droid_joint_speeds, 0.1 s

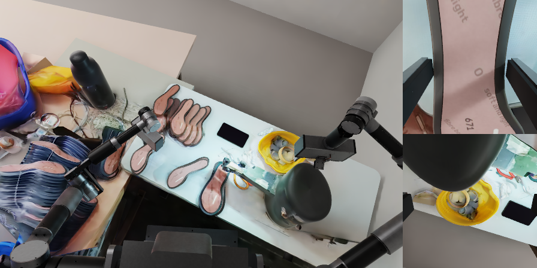R joints -158 -38 2 103 -72 106 -123, 391 -395 426, 1 0 -100, 4 100 0, 82. L joints -130 -85 144 -80 -37 108 -14, 530 230 76, -12 8 -99, -62 -78 1, 50. Camera 67 -25 1356, 39 1 -92, 6 -100 2

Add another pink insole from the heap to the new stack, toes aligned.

[0.00, 0.00, 0.00, 0.00, 0.00, 0.00, 0.00, 0.00, 0.16, -0.09, -0.05, 0.19, 0.26, -0.12, 0.15, 0.53]
